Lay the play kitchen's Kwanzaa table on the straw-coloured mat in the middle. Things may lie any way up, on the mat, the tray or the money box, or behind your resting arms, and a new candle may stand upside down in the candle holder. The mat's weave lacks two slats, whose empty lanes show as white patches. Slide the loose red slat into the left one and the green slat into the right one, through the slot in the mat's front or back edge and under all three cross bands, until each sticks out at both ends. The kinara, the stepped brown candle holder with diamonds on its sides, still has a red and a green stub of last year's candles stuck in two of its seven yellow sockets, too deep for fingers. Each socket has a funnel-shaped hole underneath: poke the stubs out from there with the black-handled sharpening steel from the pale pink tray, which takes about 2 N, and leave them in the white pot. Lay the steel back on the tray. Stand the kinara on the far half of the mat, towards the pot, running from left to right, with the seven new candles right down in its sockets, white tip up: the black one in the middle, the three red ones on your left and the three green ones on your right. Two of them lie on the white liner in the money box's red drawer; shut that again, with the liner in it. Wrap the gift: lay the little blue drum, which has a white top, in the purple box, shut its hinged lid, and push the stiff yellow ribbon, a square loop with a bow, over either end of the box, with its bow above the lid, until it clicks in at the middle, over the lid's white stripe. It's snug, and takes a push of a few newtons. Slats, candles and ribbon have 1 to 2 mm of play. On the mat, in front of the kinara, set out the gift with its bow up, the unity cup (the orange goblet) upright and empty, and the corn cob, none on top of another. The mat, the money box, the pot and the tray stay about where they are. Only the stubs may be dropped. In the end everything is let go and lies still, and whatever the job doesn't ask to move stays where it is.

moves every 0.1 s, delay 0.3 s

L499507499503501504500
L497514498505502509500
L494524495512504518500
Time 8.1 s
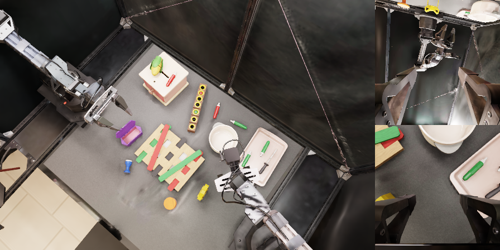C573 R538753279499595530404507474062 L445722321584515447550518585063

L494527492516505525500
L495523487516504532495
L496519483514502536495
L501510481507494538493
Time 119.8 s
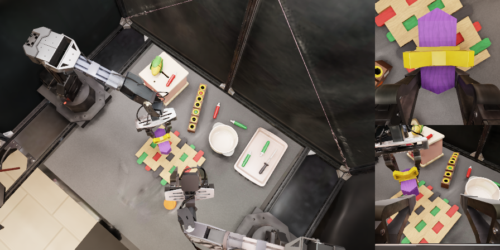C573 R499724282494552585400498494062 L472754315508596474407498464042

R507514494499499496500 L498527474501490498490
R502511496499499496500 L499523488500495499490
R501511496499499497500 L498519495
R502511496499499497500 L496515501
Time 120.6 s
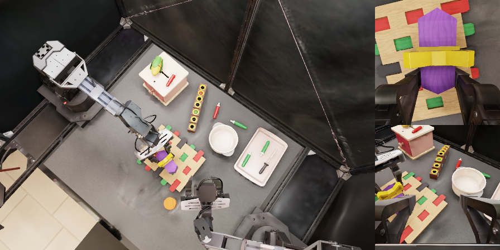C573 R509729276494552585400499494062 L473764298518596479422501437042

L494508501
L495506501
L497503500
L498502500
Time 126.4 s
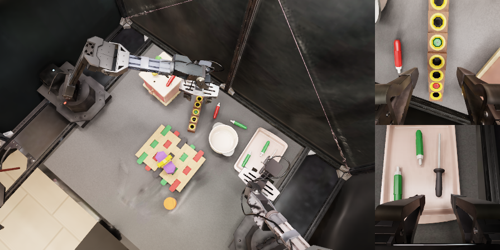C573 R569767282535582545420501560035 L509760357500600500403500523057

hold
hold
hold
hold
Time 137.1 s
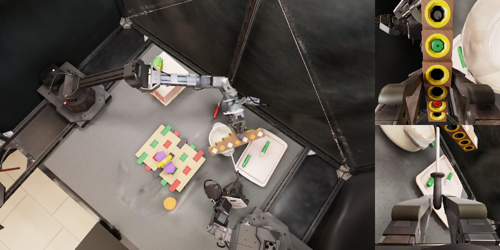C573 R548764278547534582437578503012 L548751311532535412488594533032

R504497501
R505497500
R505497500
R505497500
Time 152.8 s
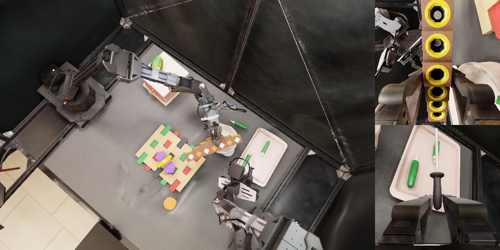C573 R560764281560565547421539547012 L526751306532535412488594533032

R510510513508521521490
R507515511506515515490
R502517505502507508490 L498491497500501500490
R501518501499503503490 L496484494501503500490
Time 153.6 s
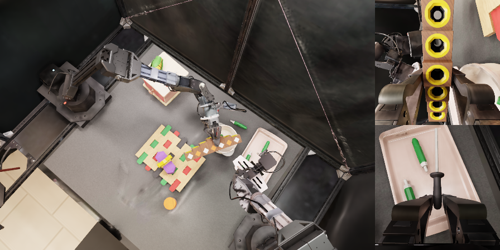C573 R566768288546581535439500579012 L525749306530537412487593534032

R501506496 L451491479533531491490
R501506497 L454501489536530490490
R501505497 L463509503538527489490
R501503498 L470511511539525489490
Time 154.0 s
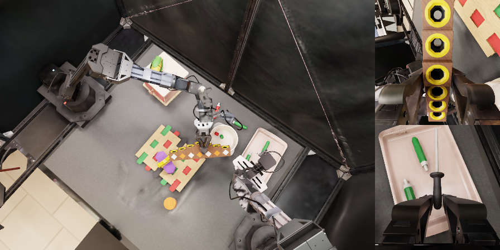C573 R565768288546581535439500579012 L510740297506557418506582558032

R500502498 L478514519540522488490
R500501498 L484516524540521486490
L493524524536518486490
L496534523532516487490
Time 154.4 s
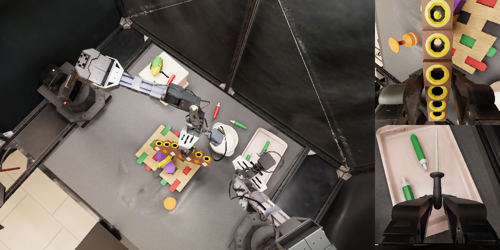C573 R566769288546582534439501579012 L495745298490588453537547580032

L498542517522511491490
L499544512514508494490
L501536507507504497490
L501529504504501499490
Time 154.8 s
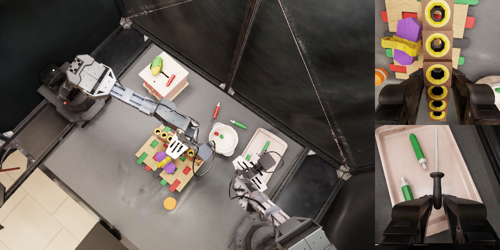C573 R566769288546582534439502580012 L491753305498600492559508581032

L501520501503501500490
L501514501
L500511500
L500511500
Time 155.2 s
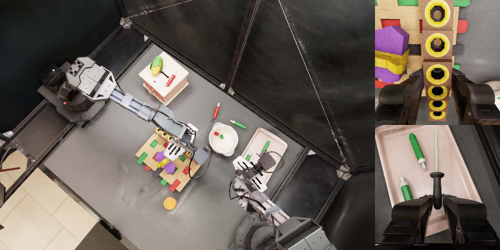C573 R566770288546582534439502580012 L491761307502600499562499578032

L500511500
L500510500
L500507500
L500504500
L500503499
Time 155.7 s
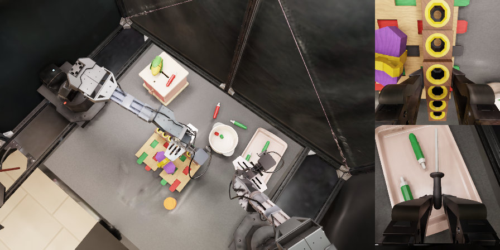C573 R566770288546582533439502580012 L491763308502600500562498578032

hold
hold
hold
hold
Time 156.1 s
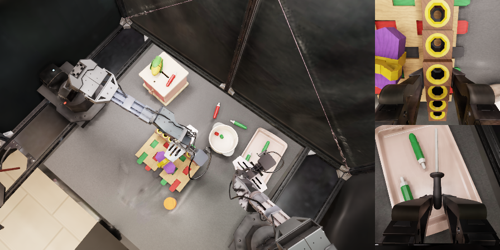C573 R566770288546582533439502580012 L491765307502600501563498578032

R501503500 L500503500
R501507500 L500506500
R502513500501501499490 L499513500
R502517500 L499518500
R501515499 L499515500
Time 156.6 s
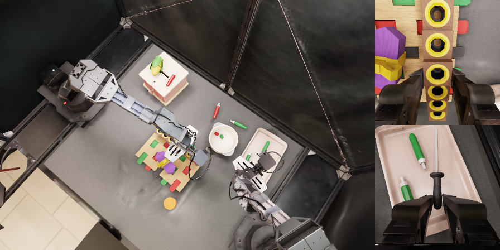C573 R566770288546582534439502579012 L491765307502600501563498578032

R500511499 L499511500
R500507499 L499505500
R501504499 L499503500
R501502499
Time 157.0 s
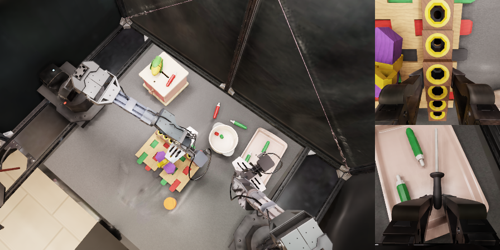C573 R566774288547581534440501580012 L491770307502600501563498578032

R501502499 L499502500
R501502499 L499502500
R501502499
R501502499
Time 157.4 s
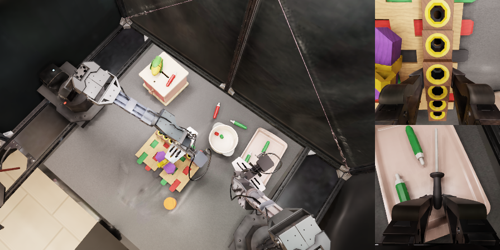C573 R566775288547581534440501580012 L491770307502600501563498578032

hold
hold
hold
hold
hold
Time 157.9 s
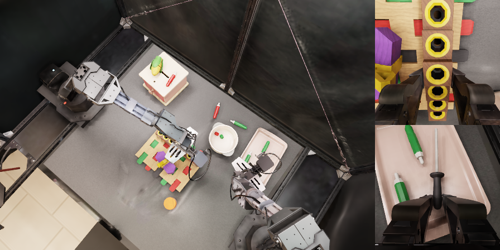C573 R566776288547581534440502580012 L491770307502600501563498578032

R500500499500500499516 L499500500500500500514
R500500500500500499516 L499500500500500500506
R500499500500500499514 L499500500500500500505
hold
L502498500
L502498500
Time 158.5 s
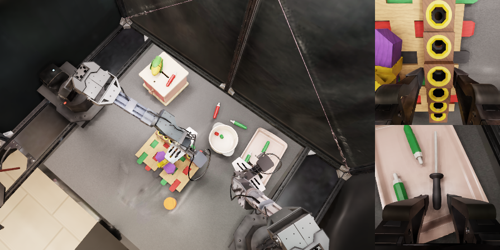C573 R566776288548581534440502580025 L491771307502600502563498578039

L502498500
R498497500 L502495500
R498495499 L501493500
R496485499 L502485500
R494476498 L503476500
R494473498495501501500 L504463499
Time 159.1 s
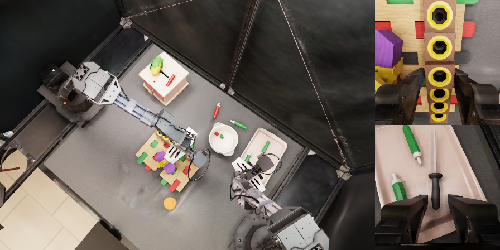C573 R566775287548581533441502580027 L490771307501600502563498578039

R496473498490502501500 L505453499498500497500
R498482501481502504500 L500450507502505496500
R501490502475503506500 L496449515505510495500
R500497507471502513496 L487457532512520494500
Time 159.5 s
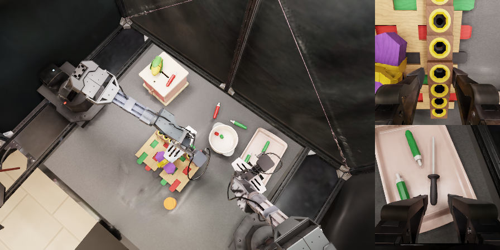C573 R565769285549582530439507579027 L489766308499600503563498578039

R496500510470500519500 L477468544518528494500
R491501518474497527500 L470481554523534496500
R487499524479495532500 L468487558525536497500
R486497532487493535500 L468494557526537498504
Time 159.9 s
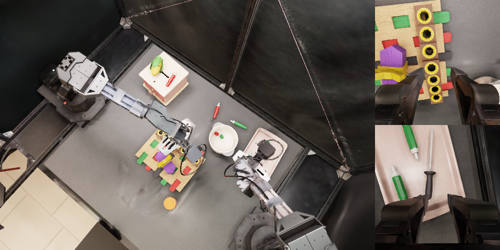C573 R565766285541591502436528572025 L487751315505599512574488566039

R487495537492492535500 L468497556526537499500
R490495534498495528500 L469502553526538502500
R494495528502497521500 L470504550526538503500
R497496519503499512500 L470509546526538505500
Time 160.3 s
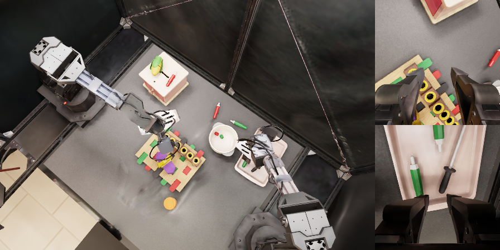C573 R561766292508597478419519556024 L475747335519592535594473522041

R499496513503500505500 L470512543526538506500
R501496508503501502500 L472519536524536508500
R501496508503501501500 L473524532523534508500
R502496507 L478524522517526507500
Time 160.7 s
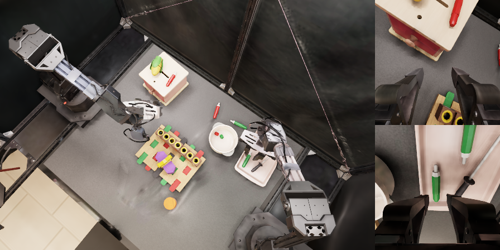C573 R559766298488596476414502552024 L464749351536580549593477470042

R502496507 L483521515512518506500
R502496506 L491514508507510505500
R501497505 L495508505505505503500
R500497504 L497505504503502502500
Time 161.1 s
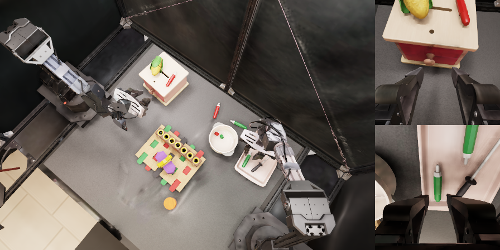C573 R559766299486596476415501552024 L456756361549571550575494434042

R500498502 L497505503503501502500
L497505503503501502500
L497504503502501502500
L498504503
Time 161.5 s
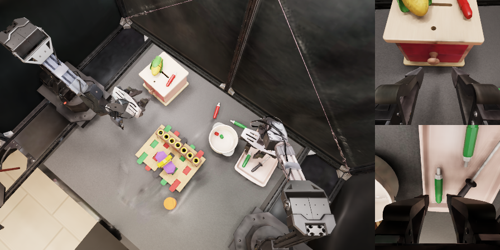C573 R559766300486596477415500552024 L455757362551571550573496432042

L499502502
L499502501
hold
hold
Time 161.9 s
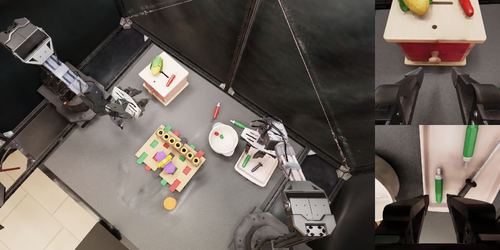C573 R559765300486596478415500552024 L454757362550570550572498431042

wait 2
R500504499 L502502502
R499507498 L504504504
R499516495 L508510509
R498523491499499500500 L510515513501500500500
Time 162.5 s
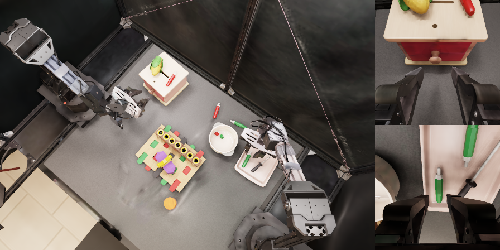C573 R559765300486597478415500552024 L454758362550570550572498431042

R497528488 L511516514
R497528487497499500500 L510516513
R498523489497499499500 L507512509
R497518490497499500500 L504508506
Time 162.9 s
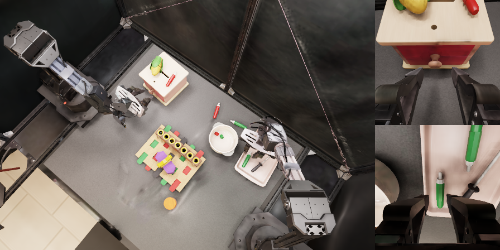C573 R559769300486597480415498552024 L457762365550570551572499430042

R497512491497499500500 L502504503
R497509492497499500500
R497507493497499500500
R497506492497499500500
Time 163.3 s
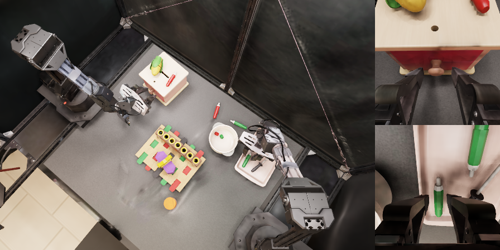C573 R559774299486597480415498552024 L460766368550570551571500430042

R497506492497499500500
R497506493
R498505494
R499503496
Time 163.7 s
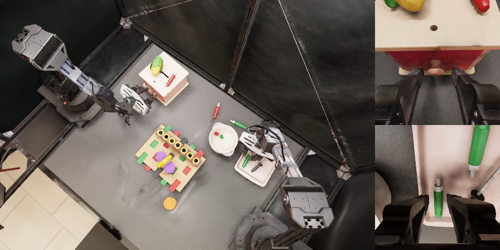C573 R559775299486597480415499552024 L460766368550570551571500430042

R499502498
hold
hold
hold
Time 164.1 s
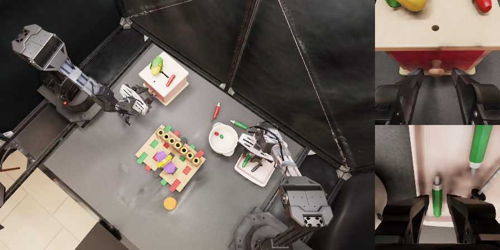C573 R559776297486597478415500552024 L460766369550570551572499430042

hold
L500500499499500500460
L500500499500500500460
L500499500500500500472
L500499500500500500477
L500499500500500500477
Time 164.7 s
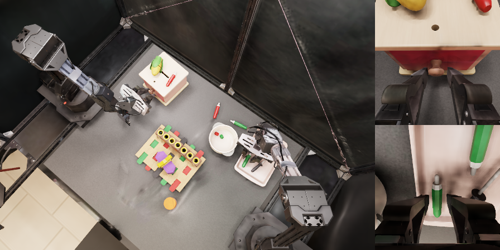C573 R559776297486596478414500552024 L459766369550570551572499430026

L501499500500500500477
L498500497
L495499494
L489499487
L484500482
L480500479
L478500477
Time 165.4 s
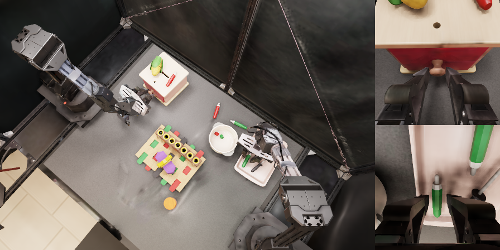C573 R558776297486596478414500552024 L458766367550570551572499431024

L477499476
L477499476
L478499478
L479499479
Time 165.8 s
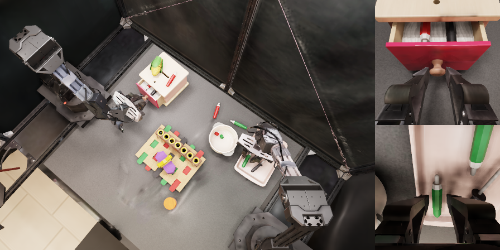C573 R558776297486596478414500552024 L452766360549570551572499431024

L484500484
L488500489500501500490
L494500494
L498499497
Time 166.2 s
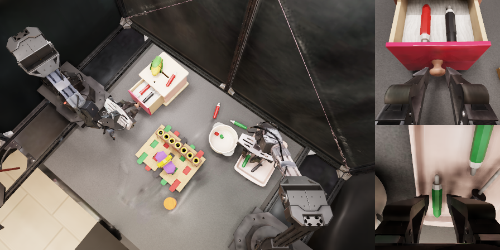C573 R558776297486596478414500552024 L444766353550571550572499430024

hold
hold
hold
hold
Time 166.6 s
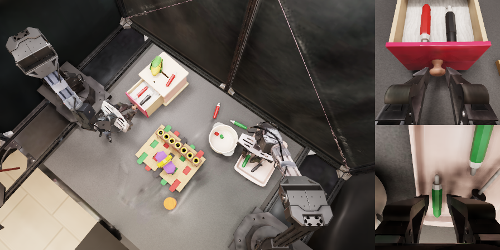C573 R558776297486596478414500552024 L442766351550571550571499430024

R500500499500500500476 L500500499500500500517
R500500499500500500476 L501500499500500500517
R501500500500500500487 L501500499500500500515
R501500500500500500487
R501500500500500500487
hold
